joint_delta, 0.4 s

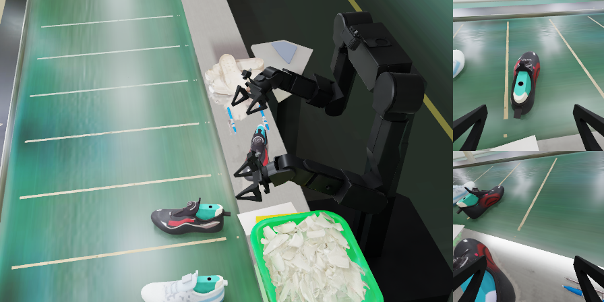R joints -1 12 -2 -120 -34 8 62, 407 -177 153, 79 42 -45, 36 -91 -22, 99. L joints 11 -10 1 108 13 -4 -54, 498 224 146, 90 -12 -43, -13 -99 0, 99. Camera 785 1572 1449, -14 -75 -64, -98 18 0

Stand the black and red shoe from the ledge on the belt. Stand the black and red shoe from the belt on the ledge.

R457576546510395599547500 L578475497405538465469500
